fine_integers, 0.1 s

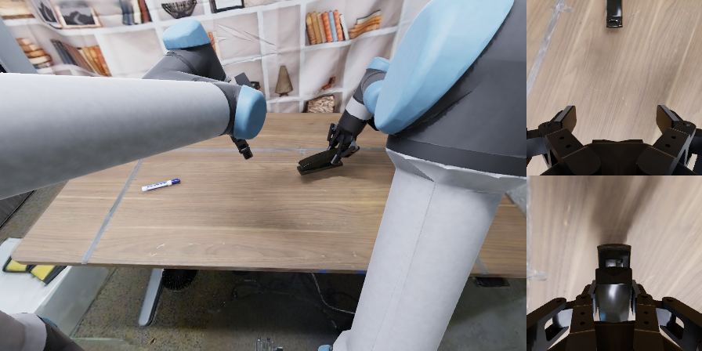R 637 -195 89, -10 29 -95, -94 -33 0, 31. L 535 83 216, 11 -29 -95, -94 -34 0, 85. Camera 28 17 633, 69 2 -73, 2 -100 -1
63733,-19460,8873,-23951,16984,3797,3104,53536,8333,21583,24045,-16908,3865,8482

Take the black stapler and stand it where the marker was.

64126,-20369,5478,-23968,16994,3756,1,53536,8501,21491,24066,-16900,3813,8498
